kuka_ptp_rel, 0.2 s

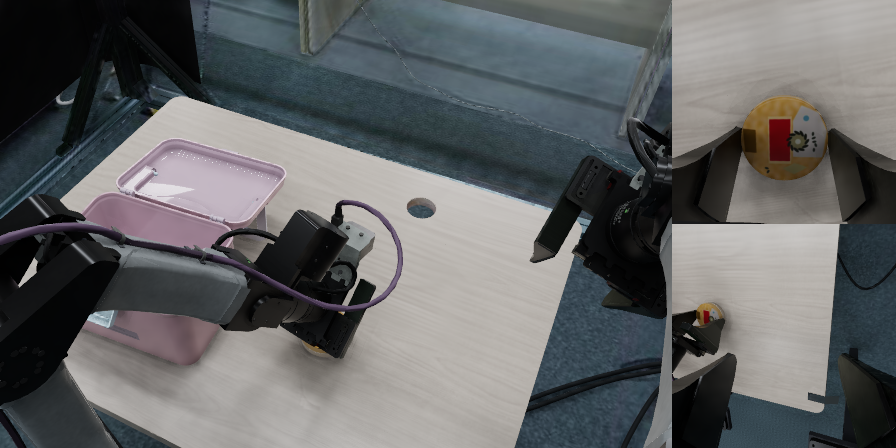R joints 4 95 100 -63 -15 14, 375 -151 242, 49 29 -82, 0 -94 -34, 83. L joints -20 89 40 -1 -6 -8, 334 121 28, 64 -12 -76, -18 -98 0, 71. Camera -120 -113 771, 62 30 -73, 44 -90 0

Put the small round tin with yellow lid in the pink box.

R: PTP_REL {A1 1.81, A2 1.92, A3 -1.46, A4 5.21, A5 -2.05, A6 3.56}
R: GRIP(77.4)
L: PTP_REL {A1 0.11, A2 -0.03, A3 0.13, A4 -0.34, A5 0.22, A6 0.01}
L: GRIP(57.9)
